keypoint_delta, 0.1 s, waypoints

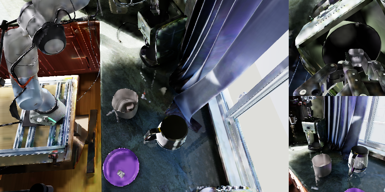R 64 656 817, 16 98 11, 13 -13 98, 25. Camera 1023, 0 89 45, 100 0 0

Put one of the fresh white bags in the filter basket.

R515544513502497514497504467
